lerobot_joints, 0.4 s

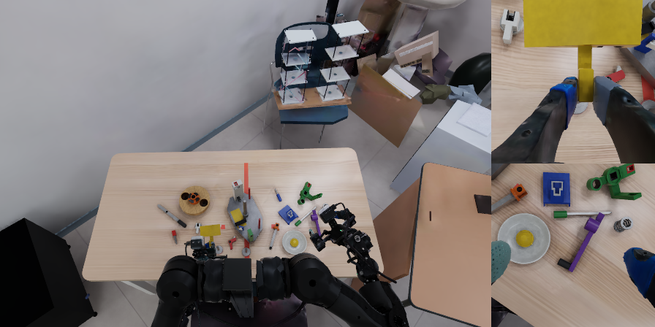R joints -61 55 45 118 48 29 -31, 220 -271 224, 59 28 -76, 56 -81 14, 91. L joints 42 -20 11 110 -28 10 8, 192 132 102, 78 -16 -61, 0 -97 24, 10. Camera -131 -18 1224, 52 1 -86, -2 -100 -2
{"right_j1.pos": -61.1, "right_j2.pos": 55.0, "right_j3.pos": 45.0, "right_j4.pos": 117.5, "right_j5.pos": 48.3, "right_j6.pos": 29.0, "right_j7.pos": -30.8, "right_grip.pos": 98, "left_j1.pos": 42.3, "left_j2.pos": -19.5, "left_j3.pos": 10.8, "left_j4.pos": 110.5, "left_j5.pos": -27.7, "left_j6.pos": 9.6, "left_j7.pos": 8.1, "left_grip.pos": 11}

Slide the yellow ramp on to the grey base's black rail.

{"right_j1.pos": -58.3, "right_j2.pos": 53.9, "right_j3.pos": 39.0, "right_j4.pos": 119.5, "right_j5.pos": 56.6, "right_j6.pos": 30.2, "right_j7.pos": -23.7, "right_grip.pos": 77, "left_j1.pos": 40.3, "left_j2.pos": -24.5, "left_j3.pos": 13.8, "left_j4.pos": 111.1, "left_j5.pos": -22.4, "left_j6.pos": 0.6, "left_j7.pos": -1.2, "left_grip.pos": 0}
